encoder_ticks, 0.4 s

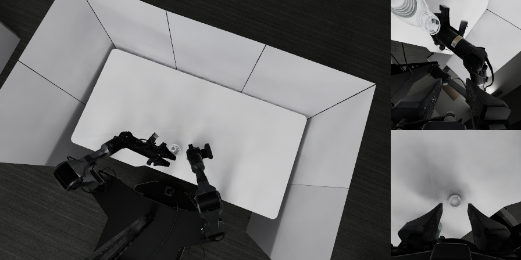R joints 39 116 -67 -1 49 89, 278 -96 40, -2 -2 -100, -78 -63 3, 55. L joints -28 84 -50 -80 59 -14, 217 -1 263, -4 -93 -37, 61 -32 72, 50. Camera 193 -133 1446, 16 7 -98, 37 -93 0
2487,3367,1280,2038,2604,3061,55,1728,3004,1478,1134,2720,1887,50

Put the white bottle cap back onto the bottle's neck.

2486,3365,1274,2036,2610,3059,55,1728,3004,1478,1134,2720,1887,50
